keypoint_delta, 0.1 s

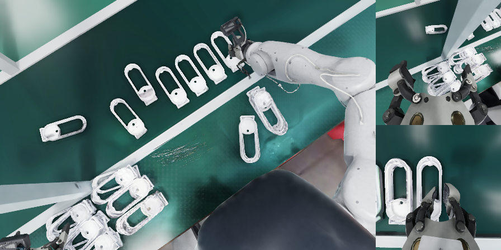R 170 1180 497, -35 78 52, 83 0 56, 17. L -402 953 -143, -14 59 79, 98 -3 20, 121. Camera 1196, 0 99 16, 100 0 0

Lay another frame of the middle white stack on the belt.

R503494496492501492498502500
